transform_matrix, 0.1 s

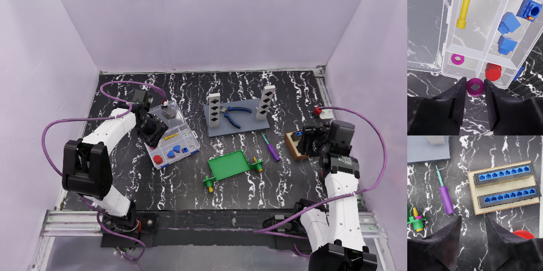R 248 -331 160, 79 5 -61, 7 -100 1, 36. L 293 234 85, 20 -24 -95, -71 -71 3, 25. Camera -186 13 939, 51 2 -86, 1 -100 -2
right matrix: 0.610 0.072 0.789 0.248 0.052 -0.997 0.051 -0.331 0.791 0.010 -0.612 0.160; gripper: 0.036
left matrix: 0.679 -0.706 0.198 0.293 -0.664 -0.707 -0.242 0.234 0.311 0.033 -0.950 0.085; gripper: 0.025

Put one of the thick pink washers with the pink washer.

right matrix: 0.610 0.071 0.789 0.248 0.052 -0.997 0.049 -0.331 0.791 0.011 -0.612 0.160; gripper: 0.037
left matrix: 0.630 -0.742 0.228 0.309 -0.699 -0.670 -0.250 0.243 0.338 -0.002 -0.941 0.081; gripper: 0.015
